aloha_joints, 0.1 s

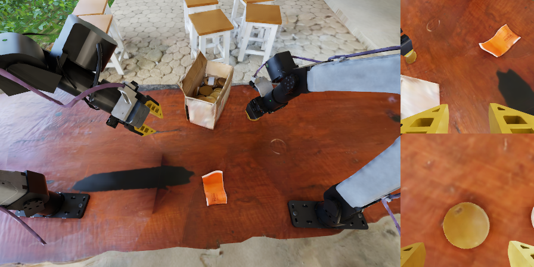R joints 22 97 59 -27 -3 -7, 350 -250 51, 36 21 -91, 49 -87 0, 63. L joints -53 79 71 -43 30 61, 150 65 229, -7 -73 -68, -83 41 -36, 28. Camera -91 -58 552, 55 4 -84, 4 -100 -2
[-0.924, 1.380, 1.243, -0.753, 0.522, 1.068, 0.30, 0.378, 1.701, 1.022, -0.464, -0.059, -0.124, 0.68]

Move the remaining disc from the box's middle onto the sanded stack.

[-0.924, 1.380, 1.243, -0.753, 0.522, 1.068, 0.30, 0.379, 1.716, 1.012, -0.429, -0.060, -0.123, 0.68]
